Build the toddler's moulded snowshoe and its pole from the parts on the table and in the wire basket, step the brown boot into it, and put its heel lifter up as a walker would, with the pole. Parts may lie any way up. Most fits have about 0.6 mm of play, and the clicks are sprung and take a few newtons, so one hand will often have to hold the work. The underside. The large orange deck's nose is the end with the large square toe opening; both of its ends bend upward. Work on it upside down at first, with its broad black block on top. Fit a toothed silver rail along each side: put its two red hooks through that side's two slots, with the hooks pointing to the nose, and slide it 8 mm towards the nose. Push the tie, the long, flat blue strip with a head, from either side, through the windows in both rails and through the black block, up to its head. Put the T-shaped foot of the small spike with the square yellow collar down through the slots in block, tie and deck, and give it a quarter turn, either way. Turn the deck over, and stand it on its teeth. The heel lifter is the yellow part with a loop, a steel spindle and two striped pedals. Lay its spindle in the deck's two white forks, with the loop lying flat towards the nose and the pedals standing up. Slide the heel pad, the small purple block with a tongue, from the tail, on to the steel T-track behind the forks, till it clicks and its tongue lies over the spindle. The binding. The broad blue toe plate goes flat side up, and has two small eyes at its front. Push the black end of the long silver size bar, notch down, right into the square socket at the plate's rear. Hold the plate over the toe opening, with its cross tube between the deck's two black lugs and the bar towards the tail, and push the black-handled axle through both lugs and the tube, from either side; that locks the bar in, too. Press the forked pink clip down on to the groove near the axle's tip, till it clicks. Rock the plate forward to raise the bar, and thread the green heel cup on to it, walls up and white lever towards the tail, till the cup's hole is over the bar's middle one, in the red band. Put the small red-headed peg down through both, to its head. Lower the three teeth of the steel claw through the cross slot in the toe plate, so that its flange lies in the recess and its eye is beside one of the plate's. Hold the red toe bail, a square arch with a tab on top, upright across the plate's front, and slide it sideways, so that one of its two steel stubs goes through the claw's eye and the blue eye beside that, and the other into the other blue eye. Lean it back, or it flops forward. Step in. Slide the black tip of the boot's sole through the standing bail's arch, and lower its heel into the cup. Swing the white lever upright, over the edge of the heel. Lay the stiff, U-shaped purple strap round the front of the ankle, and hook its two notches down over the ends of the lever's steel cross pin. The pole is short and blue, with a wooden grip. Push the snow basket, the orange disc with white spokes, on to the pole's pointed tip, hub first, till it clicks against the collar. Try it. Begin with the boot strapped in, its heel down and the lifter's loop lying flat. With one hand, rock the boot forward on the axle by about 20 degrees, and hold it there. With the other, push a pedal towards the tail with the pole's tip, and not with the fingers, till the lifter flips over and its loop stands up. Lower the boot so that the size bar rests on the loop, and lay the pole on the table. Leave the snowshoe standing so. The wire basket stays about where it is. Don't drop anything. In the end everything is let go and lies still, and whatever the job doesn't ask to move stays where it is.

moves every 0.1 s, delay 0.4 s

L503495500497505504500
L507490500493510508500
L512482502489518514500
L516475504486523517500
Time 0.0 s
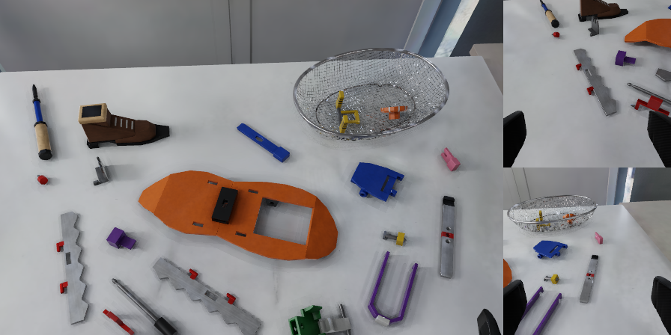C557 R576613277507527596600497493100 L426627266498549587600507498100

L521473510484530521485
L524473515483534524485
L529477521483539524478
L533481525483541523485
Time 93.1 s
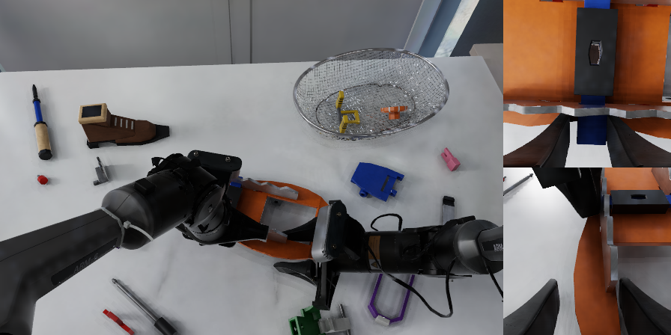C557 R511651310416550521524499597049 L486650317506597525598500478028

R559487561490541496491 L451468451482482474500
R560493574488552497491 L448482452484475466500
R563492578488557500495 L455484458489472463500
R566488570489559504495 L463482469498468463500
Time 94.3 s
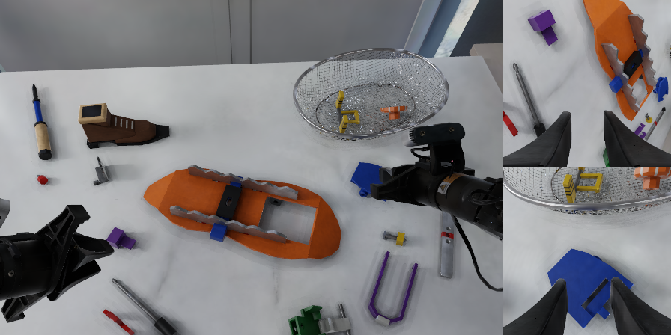C557 R560642344479569569598513518035 L450624297548574547555433550027

R526492488492555524500 L510499493502505500500
R514494481490553525500 L510499493502506500500
R505496476490553526500 L510499493501506500500
R493496471488553528500 L509499494501505500500
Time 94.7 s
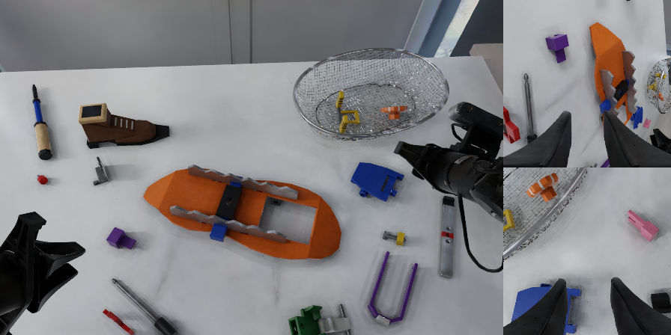C557 R575641345506577564587527459035 L444623296543568559539427556027

R485496468487552528500 L508499495501504499500
R472493464484551529500 L507500496500503499500
R463492462482549529500 L504500498
R457494464481544527500 L502499499
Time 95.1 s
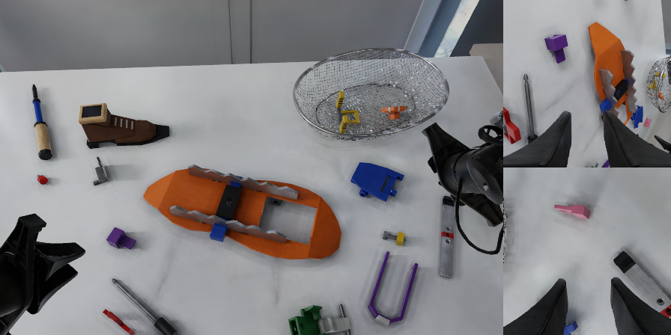C557 R580641337519588544545532417035 L444623296543568560541427554027

R455498467481539525500
R468512481488526517500
R482526495495516509500
R493523503499509504500
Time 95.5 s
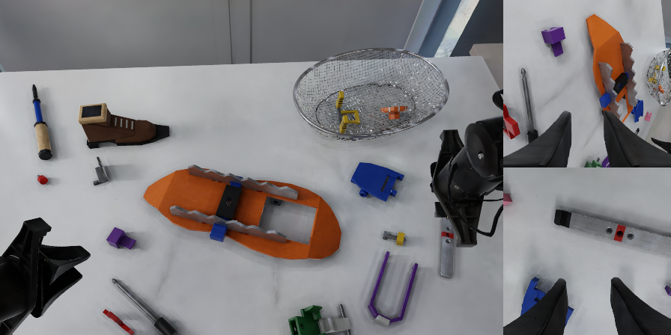C557 R572640324510598517491518402035 L446623295545567559542426553027

R497515505500507502500
R497505506501506502500
R498502505500506502500
R498502505500506502500
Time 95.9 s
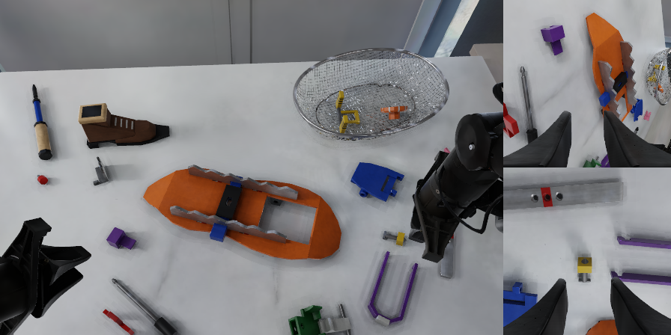C557 R563643316498600502467501406035 L446623295545567559541426553027

R498502504500506502500
R498501505500505502500
R499499505501503501500
R500498504
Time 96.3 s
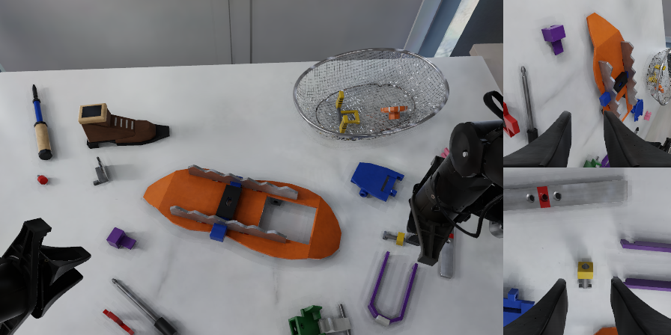C557 R563646317498600502467502406035 L446623295545567558541426553027

R501499502
hold
hold
hold
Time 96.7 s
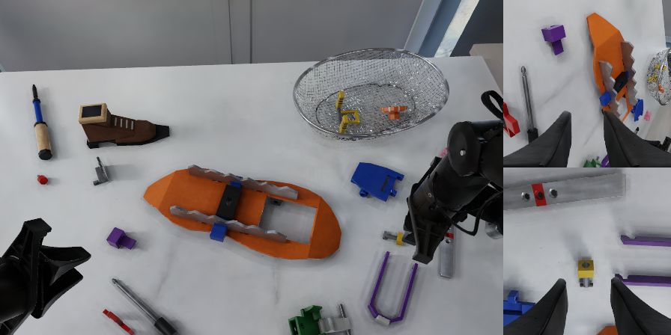C557 R562646317497600502463501407035 L446623295545567558541426553027

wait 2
R500503500
R500505501
R500508500
R501510499
R501512498
R501513497
R500513496
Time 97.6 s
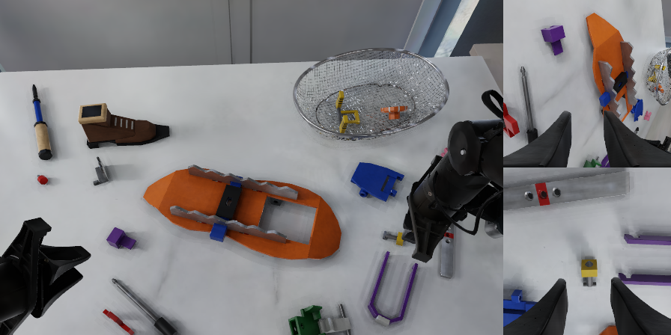C557 R563647318497600503462502407035 L446623295545567559541426553027

R500511496
R500511496
R499511496
R498511496
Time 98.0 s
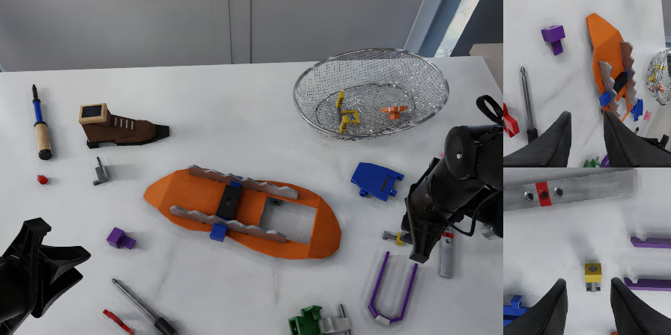C557 R563649319497600504462502408035 L446623295545567559541426553027

R498512496
R498512496
R498512496
R498511496
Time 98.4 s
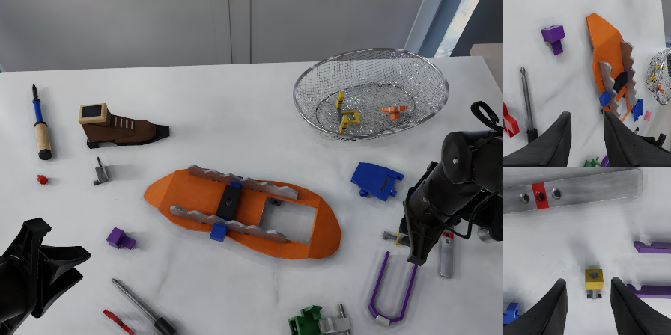C557 R563652319497600504462502408035 L446623295545567559541426553027

R498512496
R498509495
R498509495
R498510496
